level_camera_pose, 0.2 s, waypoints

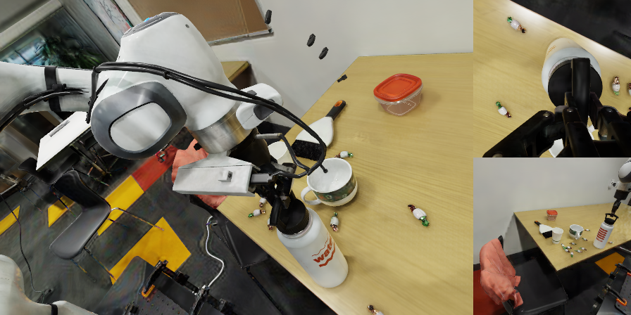R -124 364 328, 1 100 -2, -88 2 47, 18. Camera 647, -32 55 77, 86 50 0
R469591332501600498412502547018

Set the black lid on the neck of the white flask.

R468592332500600499430501571000
